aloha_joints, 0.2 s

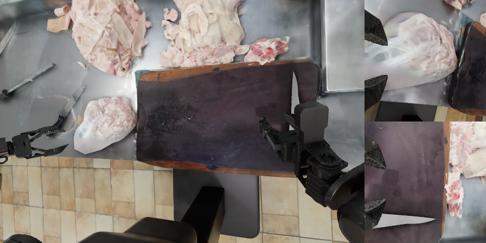R joints -20 -105 61 -140 -102 8 -23, 301 -300 102, 47 22 -86, 15 -97 -17, 51. L joints 56 56 47 -96 16 -11 -79, 234 473 108, 15 -57 -81, -96 -27 0, 52. Camera 300 -219 750, -1 30 -95, -2 -95 -30
[0.973, 0.985, 0.825, -1.682, 0.280, -0.192, -1.383, 0.55, -0.341, -1.833, 1.060, -2.451, -1.780, 0.141, -0.408, 0.54]

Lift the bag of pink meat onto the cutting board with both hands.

[0.973, 0.985, 0.825, -1.682, 0.280, -0.192, -1.383, 0.55, -0.420, -1.652, 1.104, -2.352, -1.660, 0.181, -0.304, 0.55]
